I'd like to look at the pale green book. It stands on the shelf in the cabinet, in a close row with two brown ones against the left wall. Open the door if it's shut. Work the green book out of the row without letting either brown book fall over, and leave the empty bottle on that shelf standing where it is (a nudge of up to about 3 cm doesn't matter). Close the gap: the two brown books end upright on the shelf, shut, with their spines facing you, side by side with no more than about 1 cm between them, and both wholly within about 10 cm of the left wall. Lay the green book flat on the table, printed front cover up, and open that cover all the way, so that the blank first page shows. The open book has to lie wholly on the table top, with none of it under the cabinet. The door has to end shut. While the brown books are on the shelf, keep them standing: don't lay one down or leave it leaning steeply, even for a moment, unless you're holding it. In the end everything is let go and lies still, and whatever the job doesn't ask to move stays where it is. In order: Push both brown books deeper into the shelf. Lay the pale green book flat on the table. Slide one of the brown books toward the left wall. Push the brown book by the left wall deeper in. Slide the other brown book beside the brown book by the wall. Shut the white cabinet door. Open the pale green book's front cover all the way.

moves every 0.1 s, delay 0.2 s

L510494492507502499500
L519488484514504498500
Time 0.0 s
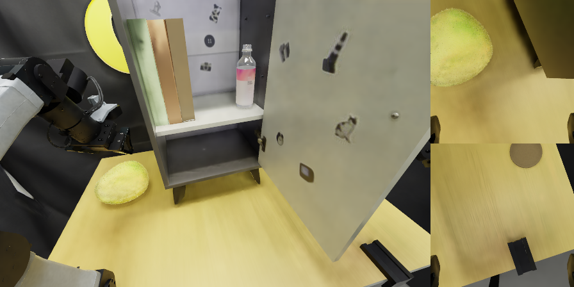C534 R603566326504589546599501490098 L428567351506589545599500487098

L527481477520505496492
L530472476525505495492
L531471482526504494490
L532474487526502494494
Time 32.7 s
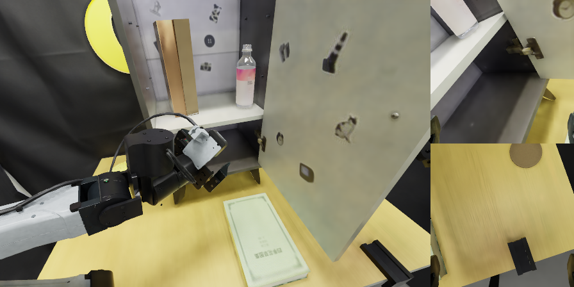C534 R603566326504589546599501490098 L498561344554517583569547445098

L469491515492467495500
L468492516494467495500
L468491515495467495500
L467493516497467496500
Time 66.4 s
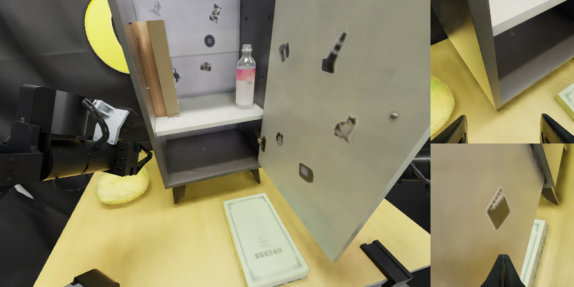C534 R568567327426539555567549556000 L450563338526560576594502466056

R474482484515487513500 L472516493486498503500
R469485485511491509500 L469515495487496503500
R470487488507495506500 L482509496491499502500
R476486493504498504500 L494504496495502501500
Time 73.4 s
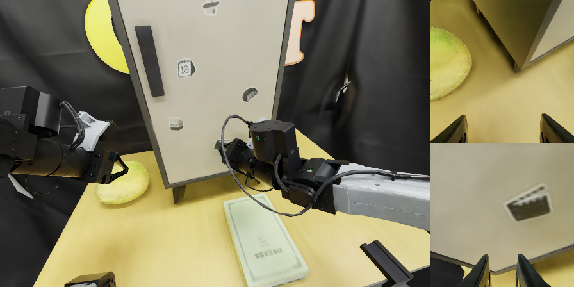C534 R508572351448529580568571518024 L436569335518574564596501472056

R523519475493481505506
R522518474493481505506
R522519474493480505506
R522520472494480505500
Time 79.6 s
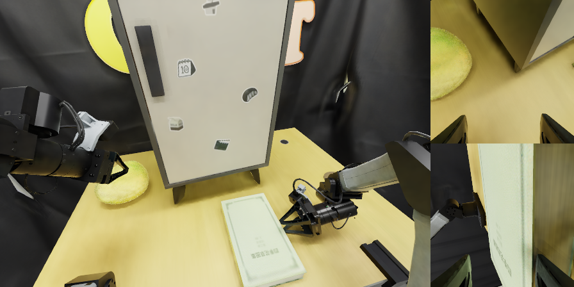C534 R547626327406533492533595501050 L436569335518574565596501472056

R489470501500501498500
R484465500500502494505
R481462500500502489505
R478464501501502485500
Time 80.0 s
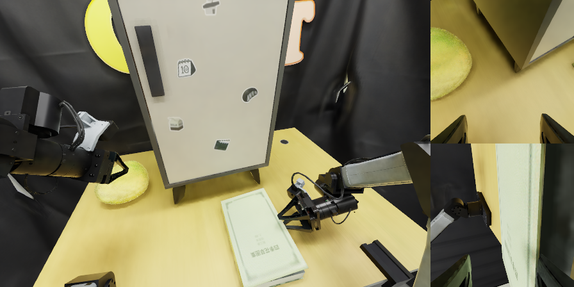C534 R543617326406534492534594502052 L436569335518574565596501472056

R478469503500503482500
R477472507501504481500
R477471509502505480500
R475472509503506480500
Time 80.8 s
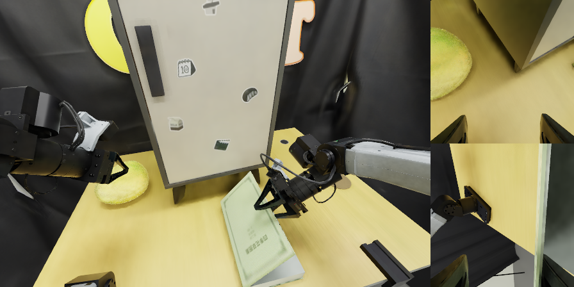C534 R524598320423562487562578505055 L436569335518574565596501472056

R467486509505508481500
R466491510505508481500
R465497511505509481500
R465501510505509481500
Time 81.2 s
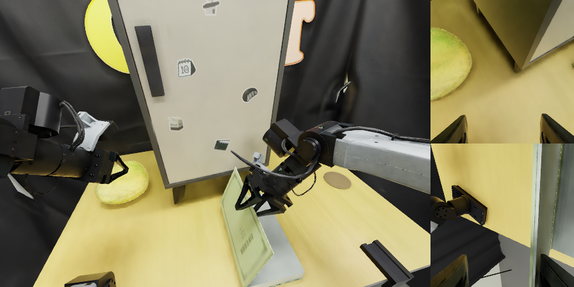C534 R512592317435575487575566508055 L436569335518574565596501472056

R464503510506509481500
R463506510506508485500
R464509510506508489500
R464513510505509494500
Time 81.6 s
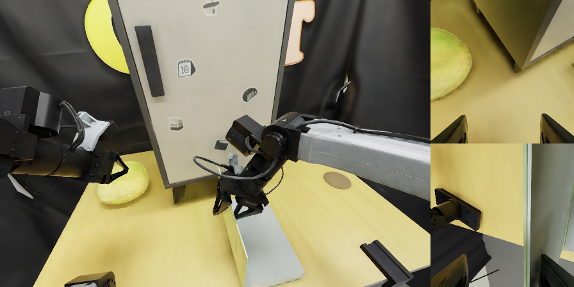C534 R500593315450586488585551509055 L436569335518574565596501472056

R463514511505508497500
R460516512506508501500
R457517513507507503500
R457520514508507505500
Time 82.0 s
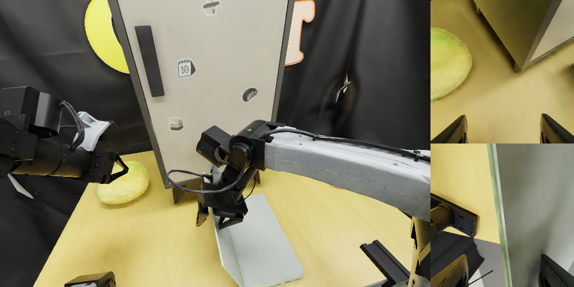C534 R491599311457590487590544507055 L436569335518574565596501472056

R457523515507506505500
R460528516507506506500
R463533516507506506500
R468537515507506505500
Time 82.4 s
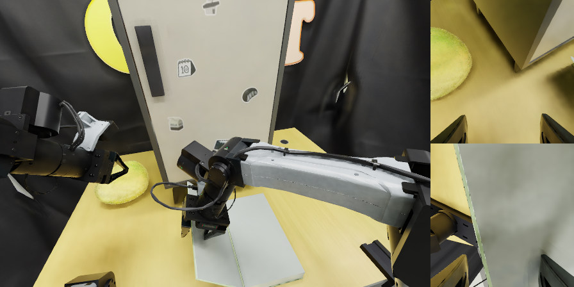C534 R481607310457589488589544507055 L436569335518574565596501472056

R469538515507505506500
R473535517507505506500
R477531518507505506500
R480529518507505506500
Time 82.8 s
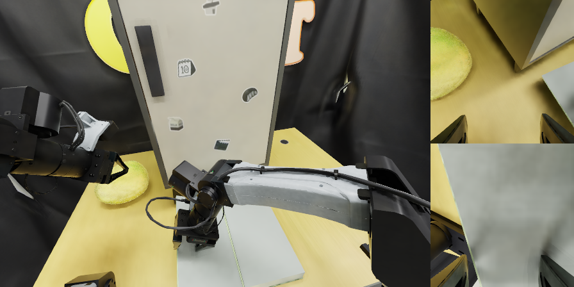C534 R476620308456589488589545506055 L436569335518574565596501472056

R482530518507505505500
R484522517507505505500
R485512517507505505500
R486504517507505505500
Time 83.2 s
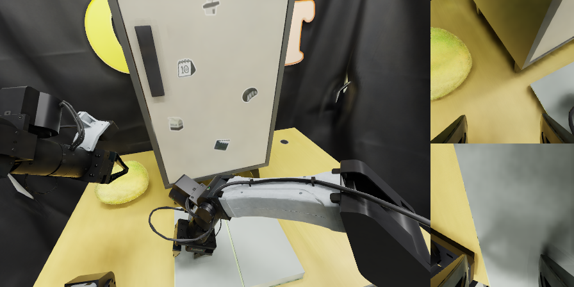C534 R474629309455589488589545506055 L436569335518574565596501472056

R487503517507504504500
R489503516506504503500
R489503515506504503500
R493491515506504503500
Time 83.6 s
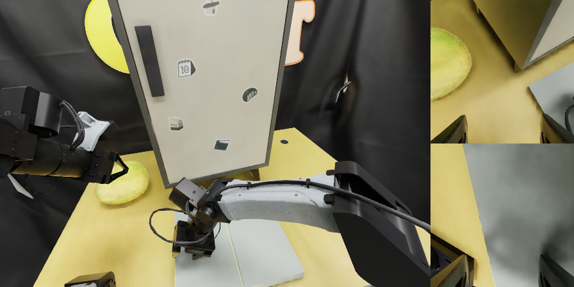C534 R473629309454588489588547505055 L436569335518574565596501472056

R498478514505503502500
R508468511504502502506
R515459510504502502506
R524454505503501502506
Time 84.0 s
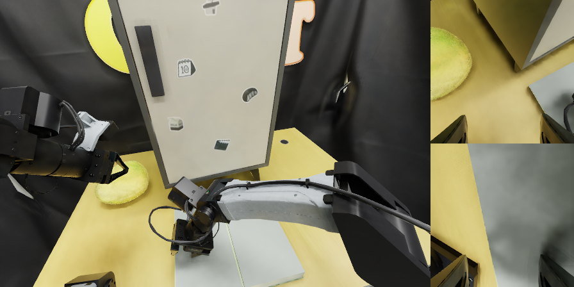C534 R472628311453588493588547505057 L436569335518574565596501472056

R530448504503500503500
R535450501502500503500
R537457499
R538462496501499501505
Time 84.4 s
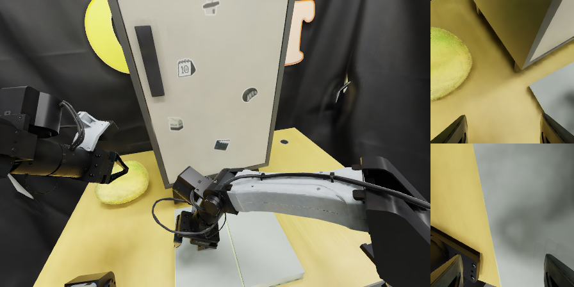C534 R479618312453588495588547504063 L436569335518574565596501472056

R538463495501498502505
R538462494500498502505
R537461494500498503500
R526469494500498503500
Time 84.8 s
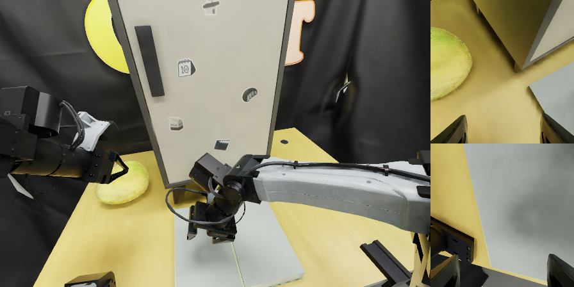C534 R490610312454589497589546504068 L436569335518574565596501472056

R516478493499497503500
R508486494499497502500
R505488495499497502500
R503488496500498503500
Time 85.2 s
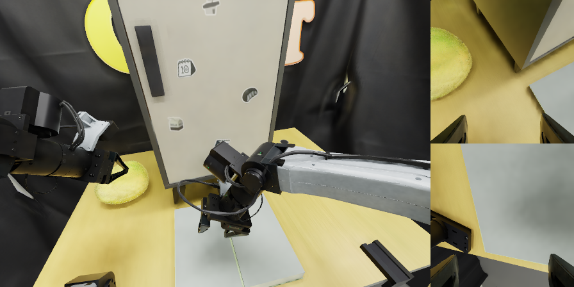C534 R495605311454589497589546504070 L436569335518574565596501472056

R503487497500498504500
R502487498500499504500
R502489498500499503500
R501494499
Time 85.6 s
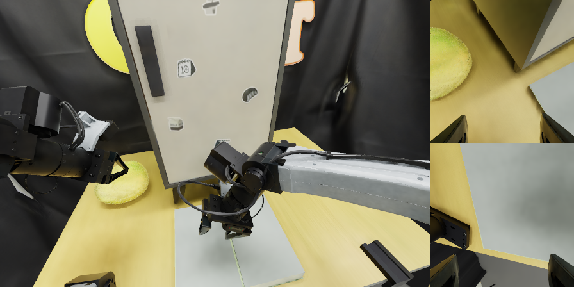C534 R496604311453588496588547505070 L436569335518574565596501472056

hold
hold
hold
hold
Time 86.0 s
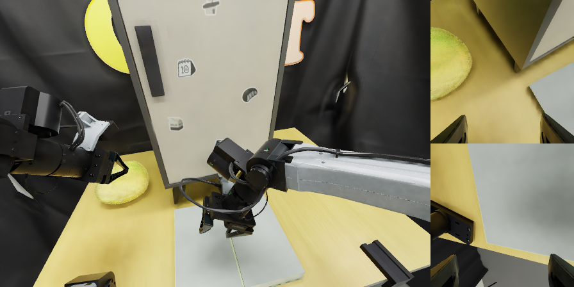C534 R496602310452587495587548506070 L436569335518574565596501472056

hold
hold
hold
hold
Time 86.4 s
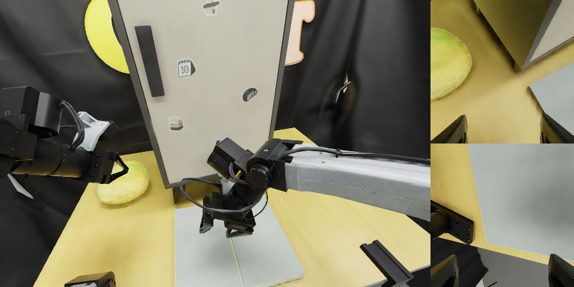C534 R496602310452587495587548506070 L436569335518574565596501472056

hold
hold
hold
hold
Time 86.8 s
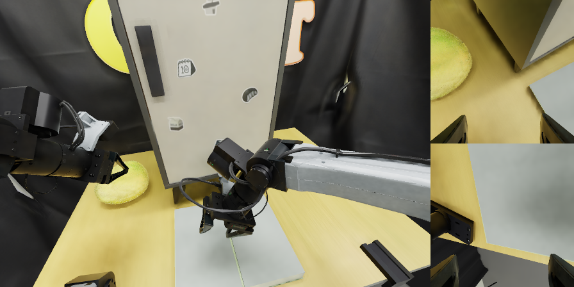C534 R496602310452587495587548506070 L436569335518574565596501472056

hold
hold
hold
hold
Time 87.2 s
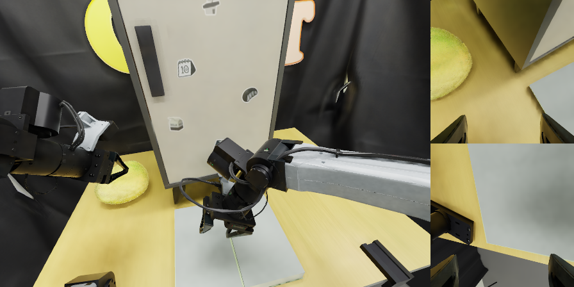C534 R496602310452587495587548506070 L436569335518574565596501472056

done
